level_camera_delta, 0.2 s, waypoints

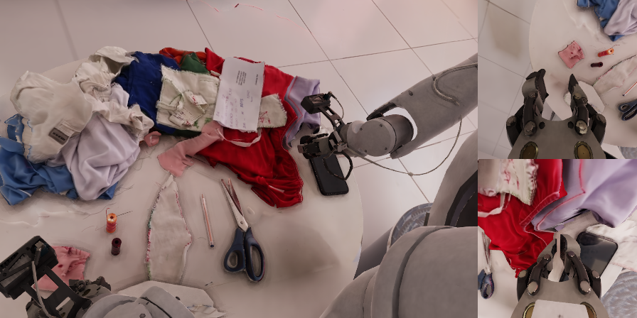R 396 787 575, -38 86 34, 84 16 52, 5. L -75 655 142, -45 82 34, 61 0 80, 40. Camera 822, 24 81 53, 96 -28 0

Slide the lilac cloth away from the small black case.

R536495509500487494514 L500500500500500500502
